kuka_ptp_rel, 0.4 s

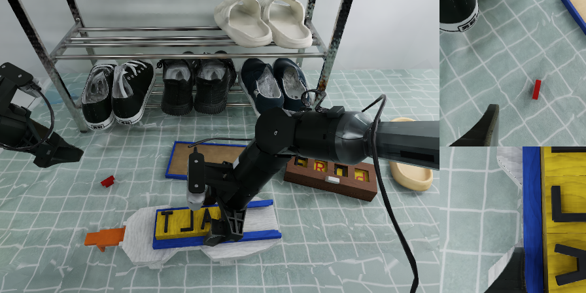R joints 45 107 -75 34 48 -70, 241 54 89, -7 47 -88, 100 6 -5, 74. L joints 28 83 -61 -43 59 76, 345 324 182, 47 -33 -82, -57 -82 0, 95. Camera 2 35 527, 69 0 -72, -1 -100 0

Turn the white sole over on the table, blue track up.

R: PTP_REL {A1 -0.58, A2 0.98, A3 2.12, A4 3.32, A5 -2.46, A6 -4.31}
R: GRIP(49.6)
L: GRIP(94.4)
